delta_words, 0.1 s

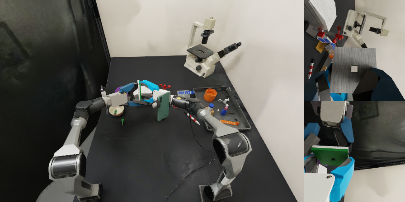R -68 578 590, -86 17 49, 0 -95 32, 87. L -105 578 585, 72 22 66, -3 -94 34, 114. Camera 858, -1 75 66, 100 1 0

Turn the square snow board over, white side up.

R right 0 close 11 L right 6 down 4 away 11 ccw 1 open 1
